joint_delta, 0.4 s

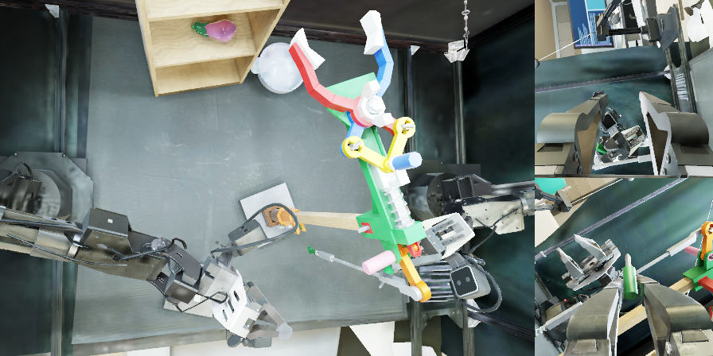R joints 11 -34 59 -13 -47 -56, -104 -122 369, -35 88 33, 45 -15 88, 12. L joints -18 -15 36 35 -19 -117, -192 41 319, -48 -87 -10, 14 4 -99, 32. Camera -4 200 850, 6 -26 -96, -1 -97 26

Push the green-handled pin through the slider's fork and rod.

R429504573522569533488 L418503364619896637501
